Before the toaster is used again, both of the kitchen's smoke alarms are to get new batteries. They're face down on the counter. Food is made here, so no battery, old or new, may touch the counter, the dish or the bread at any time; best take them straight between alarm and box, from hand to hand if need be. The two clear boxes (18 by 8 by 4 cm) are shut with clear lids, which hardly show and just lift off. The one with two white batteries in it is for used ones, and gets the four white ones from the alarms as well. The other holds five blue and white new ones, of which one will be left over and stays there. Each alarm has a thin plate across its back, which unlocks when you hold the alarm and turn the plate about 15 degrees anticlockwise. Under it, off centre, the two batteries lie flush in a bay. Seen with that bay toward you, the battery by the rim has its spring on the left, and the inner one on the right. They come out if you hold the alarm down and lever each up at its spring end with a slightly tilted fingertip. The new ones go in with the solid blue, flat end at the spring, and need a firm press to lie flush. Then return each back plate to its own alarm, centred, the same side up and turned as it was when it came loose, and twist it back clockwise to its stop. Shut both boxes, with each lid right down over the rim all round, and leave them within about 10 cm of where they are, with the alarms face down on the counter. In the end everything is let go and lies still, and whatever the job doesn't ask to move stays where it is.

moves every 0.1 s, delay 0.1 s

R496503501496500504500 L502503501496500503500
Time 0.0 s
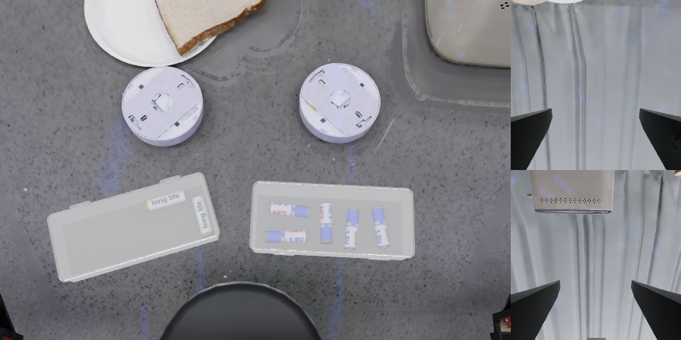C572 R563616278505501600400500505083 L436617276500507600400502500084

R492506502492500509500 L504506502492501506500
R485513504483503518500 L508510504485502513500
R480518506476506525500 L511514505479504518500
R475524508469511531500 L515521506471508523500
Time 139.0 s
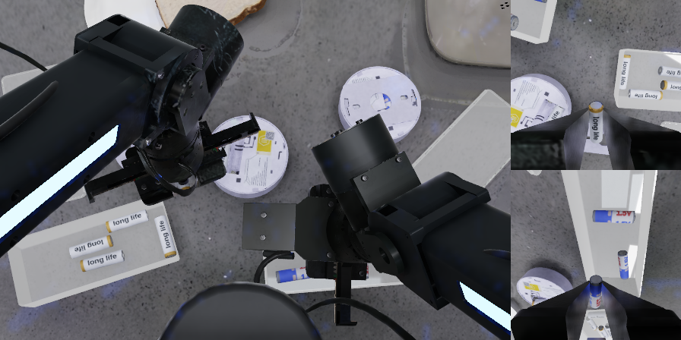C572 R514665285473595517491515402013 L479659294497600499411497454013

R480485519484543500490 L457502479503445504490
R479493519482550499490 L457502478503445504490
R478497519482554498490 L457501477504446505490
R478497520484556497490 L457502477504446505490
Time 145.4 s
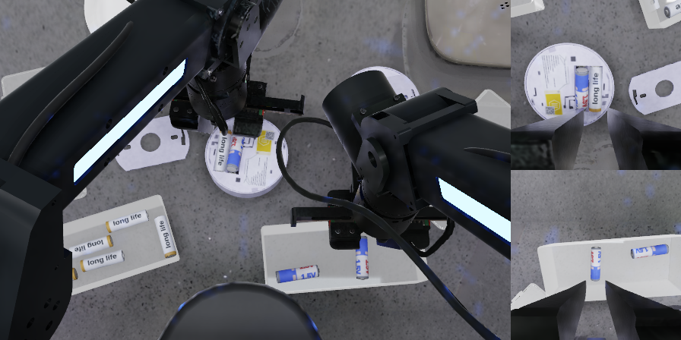C572 R528669283501600491400501501022 L490665313500600502401500514022

L502504501
L503504501
L502503501
L501502501
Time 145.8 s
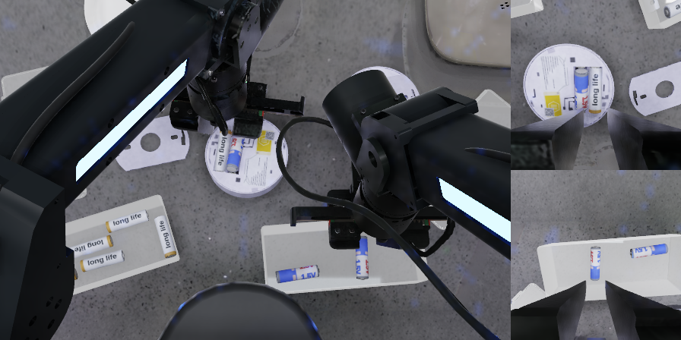C572 R528669283501600491400501501022 L490665313500600501401500514022

hold
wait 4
R501502501500504500500 L500505501
R501504501500508500500 L500509501
R501511501500507500500 L500510501
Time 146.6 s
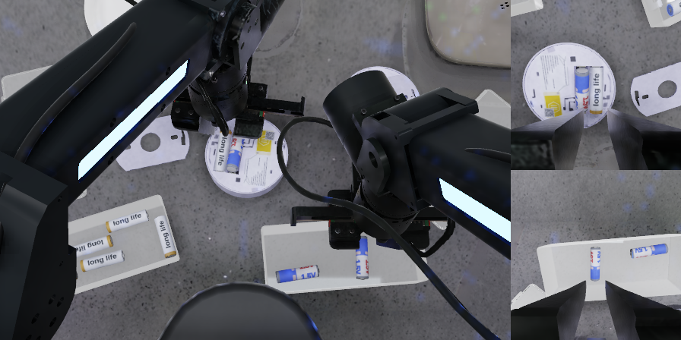C572 R528669283501600491400501503022 L490667313500600501401500514022

R501518501500504500500 L500510500
R501518500 L500508500500501500500
R500515501 L500507499
R500511501 L500504499
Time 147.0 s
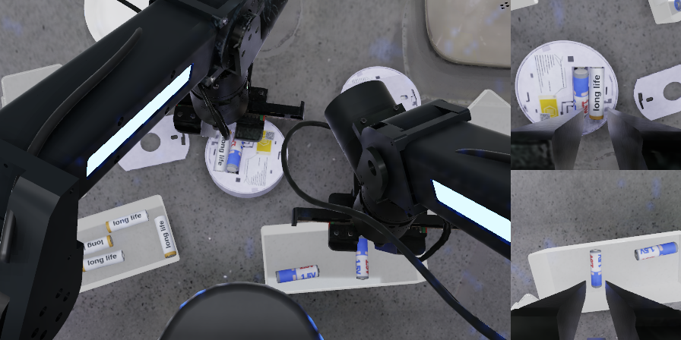C572 R528674283500600491400501507022 L490670314500600502401500515022

R500510501 L500503499
R500509500 L499503498499500501479
R500508500 L499503498499500501479
R500507500 L499502498499500501488
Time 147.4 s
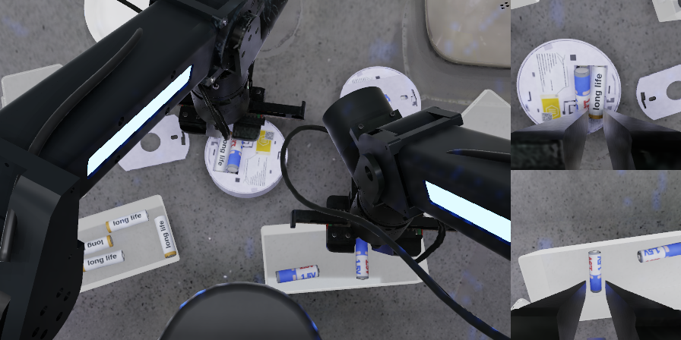C572 R528677283500600491400501507022 L491670314502600502401501515013

R500506500 L499502498499500501488
R501504499 L499498498500500501488
R501503500 L499494498
R501502500499501500478 L499487498
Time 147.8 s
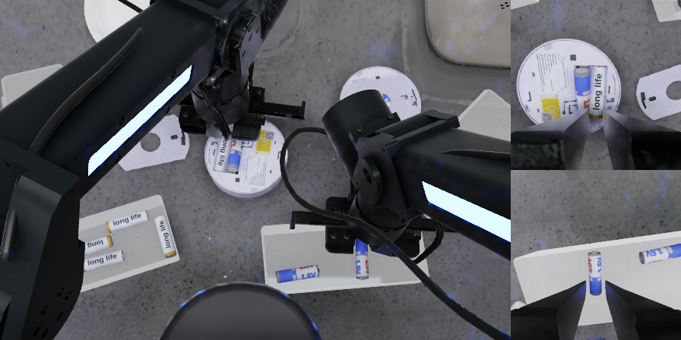C572 R528679283500600491400501507022 L491670314501600502401501515013

R500502500499501500478 L499479498
R500501500500501499488 L499473499
R501501499500501499488 L500471501
R501501499500500499488 L500478501
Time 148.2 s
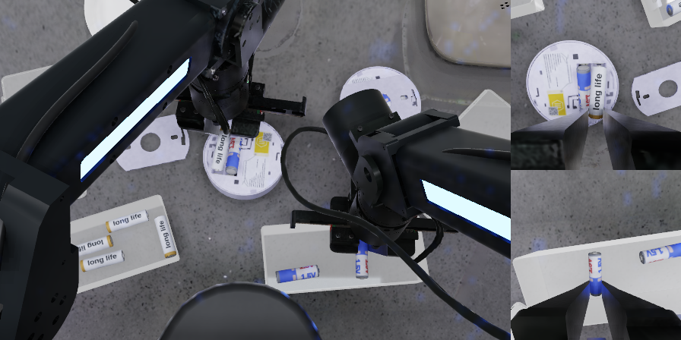C572 R528679283500600491400500507013 L490665313500600501401500515013

L500485500
R501495499 L495490497500495499490
R501489500 L491492495501489499490
R500476500 L480493489502477498490
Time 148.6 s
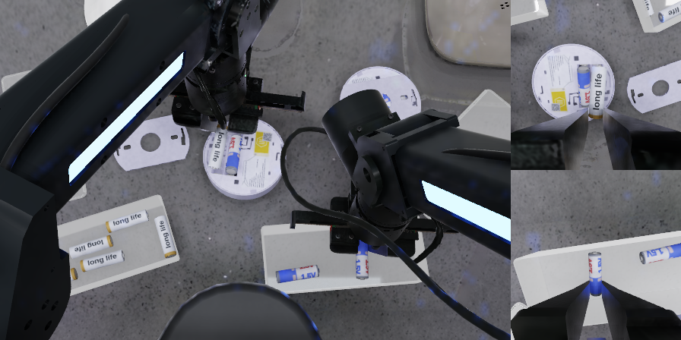C572 R528678283500600491400501507013 L489662312500600500401500512013

R500466501 L472494485502467497490
R500470500 L463493480502456496490
R501479498 L458494478502450496490
R498483500 L456495476502446496490
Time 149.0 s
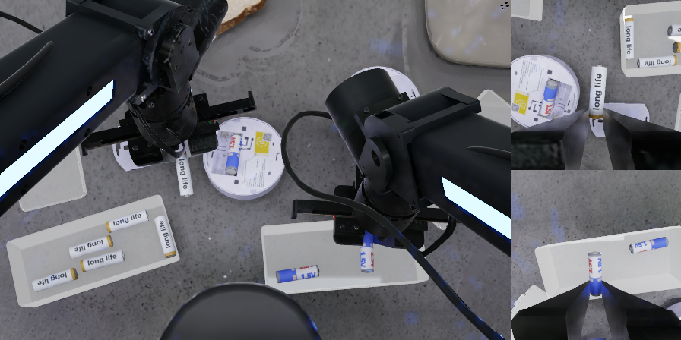C572 R528669283500600491400501507013 L477661303501600499405501469013

R494482505501501500490 L456495475502446496490
R482480515505501500490 L456495475501445495490
R472478523508502499490 L456495475501445495490
R458485534511503499490 L455496474500446496490
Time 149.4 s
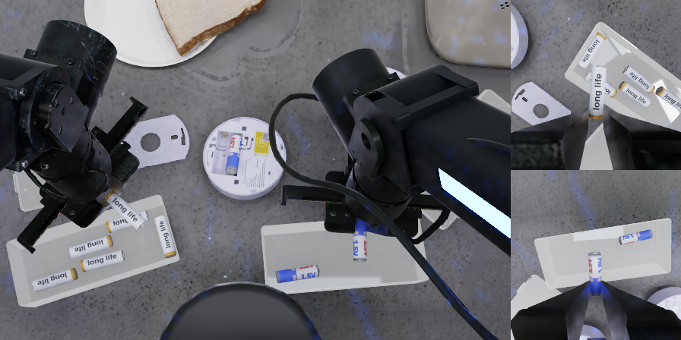C572 R523662287500600495400501508013 L460661293505600501447503416013

R452494539511504498490 L455496474499446496490
R449498542512505498490 L460501477499452496490
R449497543513505498490 L465506479499458497490
R456499538512505498490 L477509487500471498490
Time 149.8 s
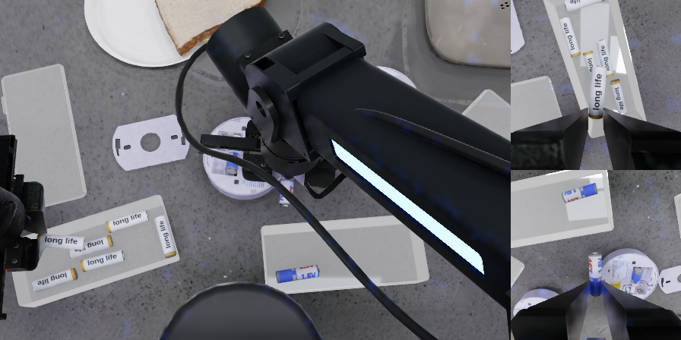C572 R503660302502599510401501511013 L443662283508600501509501400013

R463502533511504498490 L485509494500481499490
R476504523507503498490 L494504500501491499490
R485505516505502499490 L498500500501496499490
R494503508503502499490
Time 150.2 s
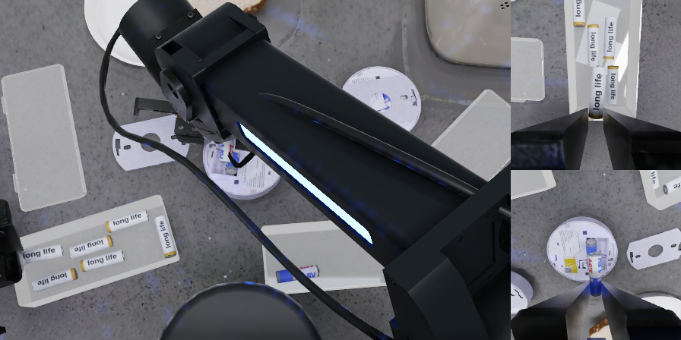C572 R489662313503598522401500515013 L437665281509600502530500405013

R499501504 L500498500
R500499503 L500497500
R500499503 L499497500
R499499503 L500498500
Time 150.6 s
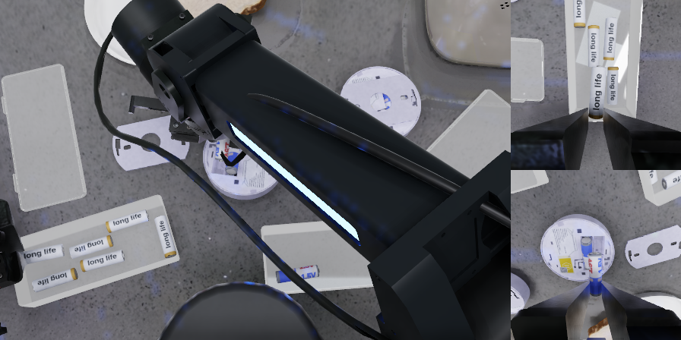C572 R489662314504597523401501516013 L437665281509600503531500405013

R500499503
R500499502
hold
hold
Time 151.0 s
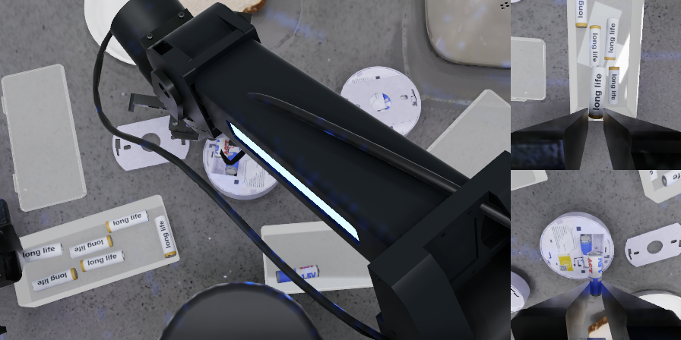C572 R489662315505597524401501516013 L437665281509600503531500405013

hold
R497502499500498500490 L500510499
R495505498 L500519500
R496509498 L499523501
R498513499 L499522503
R500514499 L499518503
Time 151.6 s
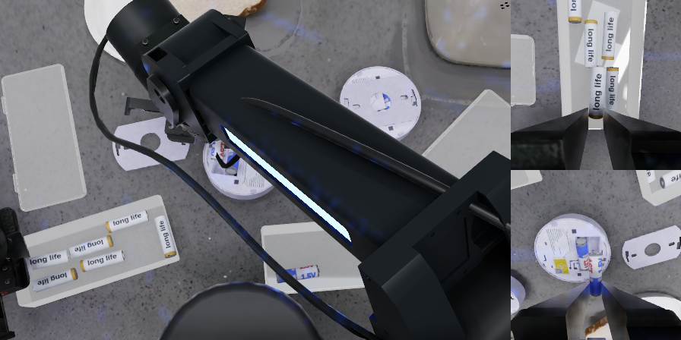C572 R487664315504597524401500515013 L437670280509600502531499405013

R501513499 L499515503
R500510500 L499509502
R500508500 L499504502
R501507499 L500502501500500500514
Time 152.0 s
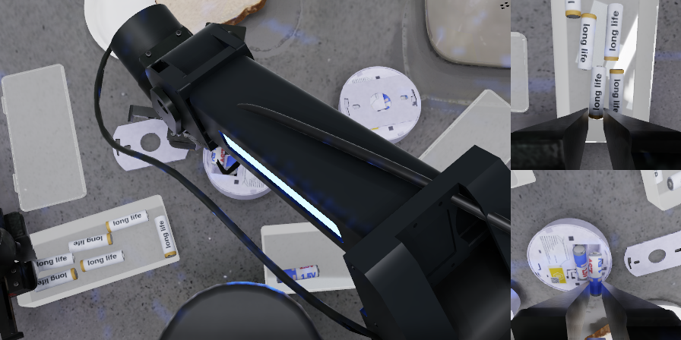C572 R487668314504597524401501515013 L437675280509600503531500405013

R500506498 L500502501500500500509
R500504496 L499501501500500500506
R499502495
R499501495500499500504 L500491501
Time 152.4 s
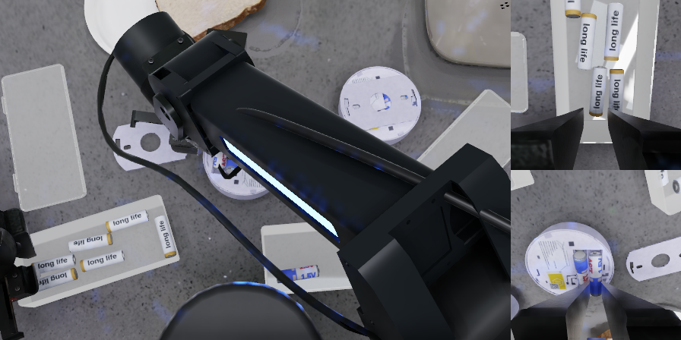C572 R488671314505597524401501515013 L437676280509600503531500405022

R499499496 L500481501
R500499497 L500474500
R500500498 L500473498
R500500498499499500514 L500483497
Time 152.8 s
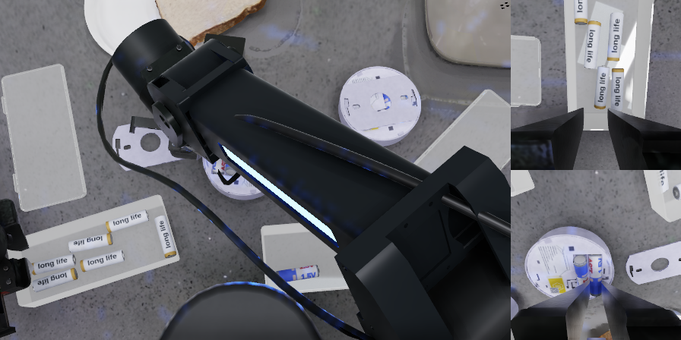C572 R487671313505597524401501515013 L437669281509600504531501405022

R500500498499499500509 L500494497
L500499498
hold
hold
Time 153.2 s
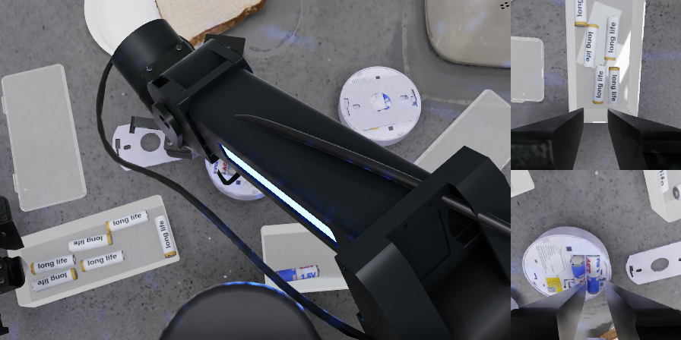C572 R487671313505597524401501514022 L437666281509600503531500405022

hold
R500494499
R500488499
R500483500
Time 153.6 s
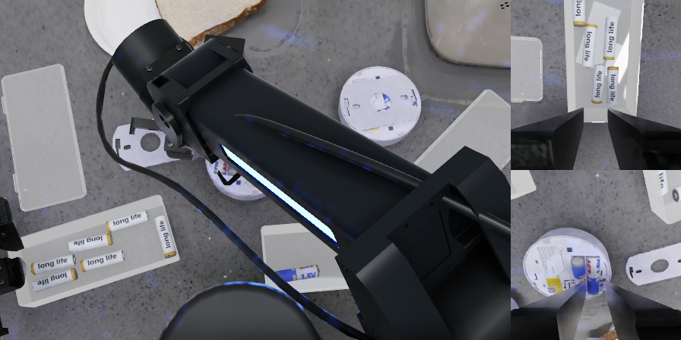C572 R488670312505597523401501514022 L437666280509600503531500405022

R499481502
R500487501500496503500 L505497503500502501500
R502493500499492504500 L510495506500503501500
R506495501499483508508 L523495513500505502500
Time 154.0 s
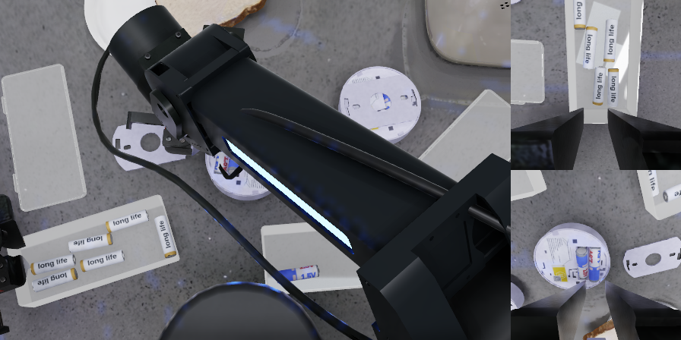C572 R488665312503597522401500511022 L439665281509600503529500404022

R509495502500475511508 L532496518500507503500
R510494503502466515514 L544498524500510503505
R510495503504460518511 L550500528499511504505
R510496503508457521515 L554502529499512504506
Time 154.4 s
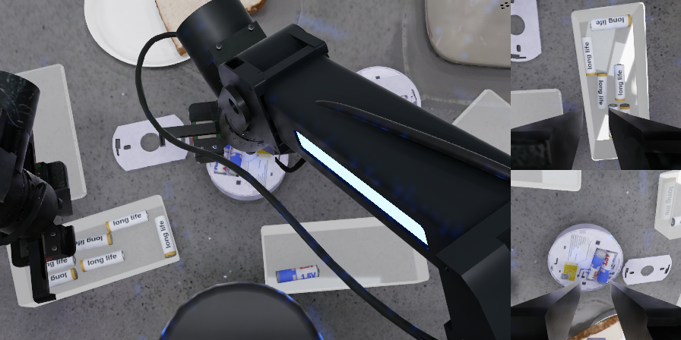C572 R493664310482597517403486479036 L453663290507600503517502401025

R509496503512456522510 L553502529499512505500
R508495502517457524515 L552502528498512505505
R508495501520458525511 L552503528498512505500
R509494501523461526515 L544504523498510505500
